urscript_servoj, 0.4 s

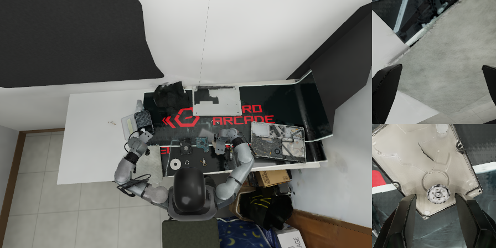R joints -85 -55 81 33 -27 -57 54, 299 -185 14, 0 0 -100, 23 97 0, 37. L joints -92 81 -74 -4 -39 85 -56, 254 266 83, 0 0 -100, -62 -78 1, 81. Camera 67 17 1096, 31 0 -95, -4 -100 -1
servoj([-1.4912, -0.9618, 1.4107, 0.5843, -0.4719, -0.9886, 0.9404]) # right
rq_move(140) # right
servoj([-1.5980, 1.4187, -1.2890, -0.0762, -0.6831, 1.4757, -0.9801]) # left
rq_move(1) # left

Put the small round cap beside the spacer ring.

servoj([-1.4734, -0.9579, 1.4121, 0.5673, -0.4840, -0.9647, 0.9319]) # right
rq_move(157) # right
rq_move(0) # left
